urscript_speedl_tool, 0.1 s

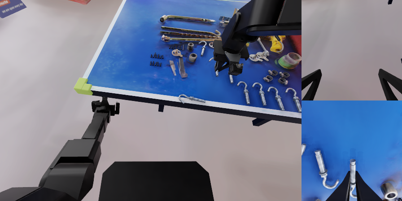R 249 373 352, -2 100 0, -99 -2 16, 9. L -257 696 386, -11 55 83, 98 18 1, 99. Base. Camera 407, 0 87 50, 100 0 0

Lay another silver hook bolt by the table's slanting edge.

speedl(in_tool([0.000, -0.006, 0.029, 0.00, 0.00, 0.00]), a=5) # right
rq_move(255) # right
speedl(in_tool([0.000, 0.000, 0.000, 0.00, 0.00, 0.00]), a=5) # left
rq_move(3) # left
set_base([0.000, 0.000, 0.00])
